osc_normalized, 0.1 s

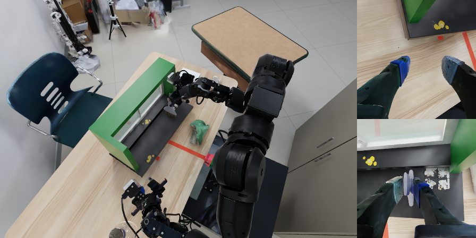R 337 -132 165, 67 6 -74, -11 -98 -18, 10. L 246 240 135, 55 -50 -67, -35 -86 37, 40. Camera 66 328 902, 22 -45 -87, -90 -44 0

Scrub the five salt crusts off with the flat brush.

[0.007, 0.055, 0.000, -0.009, -0.001, -0.006, 1.00, 0.000, 0.000, 0.000, 0.000, 0.000, 0.000, 0.12]
